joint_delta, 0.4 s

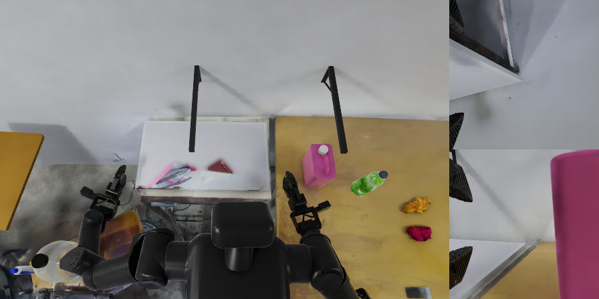R joints 41 -30 3 -118 -114 0 12, 375 -231 122, 94 29 -17, -17 0 -99, 60. L joints 17 55 -3 -63 121 23 -33, 427 528 47, 93 -22 -29, 22 -28 93, 94. Camera -2 25 1338, 38 2 -92, 2 -100 -1

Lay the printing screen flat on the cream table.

R500500500500500500500501 L595521569409543473544501
